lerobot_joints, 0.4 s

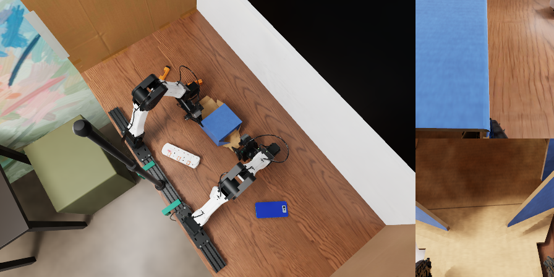R joints 6 140 99 -47 -60 -85, 432 -61 29, -7 85 -52, 100 6 -4, 68. L joints 6 118 61 -38 71 96, 332 128 74, 7 -94 -34, -100 -8 0, 2. Camera 56 -272 1349, 19 24 -95, 81 -59 1
{"right_j1.pos": 6.2, "right_j2.pos": 140.1, "right_j3.pos": 98.8, "right_j4.pos": -46.5, "right_j5.pos": -59.7, "right_j6.pos": -84.8, "right_grip.pos": 72, "left_j1.pos": 6.0, "left_j2.pos": 117.6, "left_j3.pos": 61.1, "left_j4.pos": -38.4, "left_j5.pos": 71.2, "left_j6.pos": 95.7, "left_grip.pos": 3}

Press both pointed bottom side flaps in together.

{"right_j1.pos": 10.1, "right_j2.pos": 134.9, "right_j3.pos": 92.6, "right_j4.pos": -36.9, "right_j5.pos": -59.0, "right_j6.pos": -77.4, "right_grip.pos": 76, "left_j1.pos": 5.7, "left_j2.pos": 117.6, "left_j3.pos": 60.7, "left_j4.pos": -38.6, "left_j5.pos": 70.7, "left_j6.pos": 95.7, "left_grip.pos": 0}
